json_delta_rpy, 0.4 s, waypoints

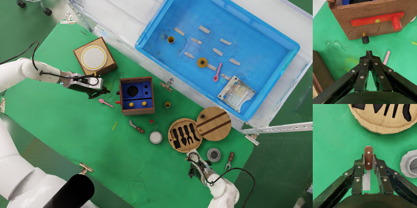R 400 -314 47, 8 24 -97, 93 -36 -1, 16. L 425 230 80, 31 -50 -81, -85 -52 0, 0. Camera 329 -141 1539, 13 10 -99, 60 -80 0

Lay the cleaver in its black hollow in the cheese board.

{"right": {"position": {"x": 49.5, "y": 119.1, "z": 14.2}, "rotation": {"roll": -0.1, "pitch": -0.1, "yaw": -9.9}, "grip": 0.00}, "left": {"position": {"x": 0.1, "y": 0.0, "z": 0.0}, "rotation": {"roll": 0.1, "pitch": 0.0, "yaw": 0.1}}}
